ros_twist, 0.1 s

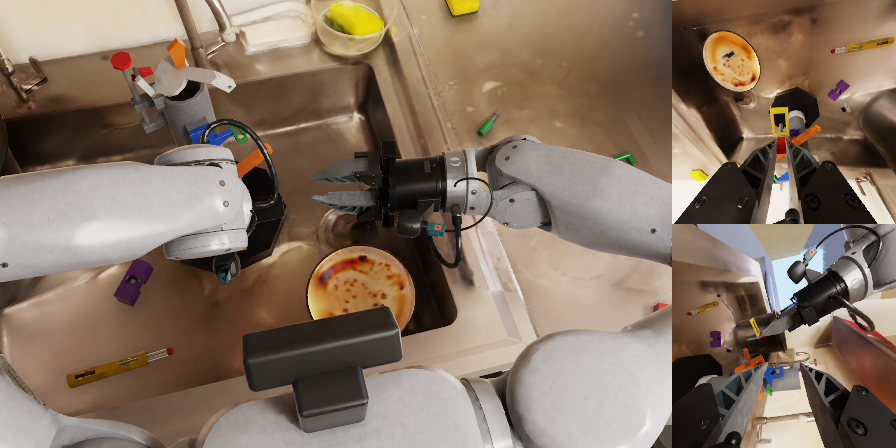R 346 -48 352, 21 98 -4, 18 1 98, 37. L 352 67 312, 39 -7 -92, 6 100 -5, 9. Camera -71 19 1115, 43 -9 -90, -21 -98 0

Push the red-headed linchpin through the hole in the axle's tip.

right_twist: {linear: {x: 0.000, y: 0.000, z: 0.000}, angular: {x: 0.00, y: 0.00, z: 0.00}}
right_gripper: {position: 0.036}
left_twist: {linear: {x: 0.059, y: 0.013, z: 0.018}, angular: {x: 0.05, y: 0.12, z: 0.22}}
left_gripper: {position: 0.000}
